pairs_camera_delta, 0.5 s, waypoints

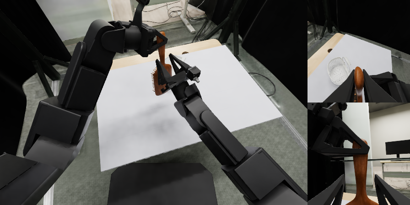R 36 -136 439, -48 -88 3, 84 -45 31, 50. L 26 -187 409, 82 -20 54, 54 59 -59, 13. Base. Camera 572, -2 -49 -87

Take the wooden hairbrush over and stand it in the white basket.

R: position x=+52 y=+37 z=+6 rotation rx=-2.4 ry=+2.2 rz=-3.2 grip=+1 | L: position x=-9 y=-17 z=-8 rotation rx=-1.2 ry=-2.2 rz=-1.3 grip=-13 | base forward=+0 left=+0 turn_left=+0.0
